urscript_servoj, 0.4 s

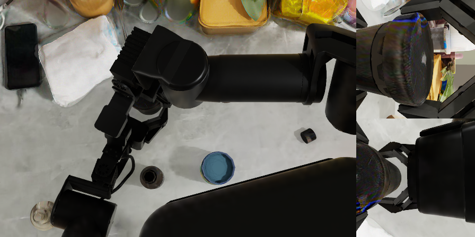R joints -50 -10 84 -86 38 26 84, 373 63 94, 0 1 -100, 66 75 1, 89. L joints 10 20 -32 -75 9 -19 -9, 376 61 22, 75 -61 -26, -63 -78 0, 83. Camera 161 42 899, 17 -4 -98, -24 -97 0
servoj([-0.8744, -0.1803, 1.4640, -1.4940, 0.6651, 0.4592, 1.4698]) # right
rq_move(43) # right
servoj([0.1759, 0.3515, -0.5523, -1.3162, 0.1560, -0.3400, -0.1582]) # left
rq_move(55) # left

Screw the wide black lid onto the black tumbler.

servoj([-0.7800, -0.1033, 1.4134, -1.4882, 0.7736, 0.9246, 1.5223]) # right
rq_move(142) # right
servoj([0.1756, 0.3504, -0.5537, -1.3157, 0.1563, -0.3400, -0.1595]) # left
rq_move(153) # left
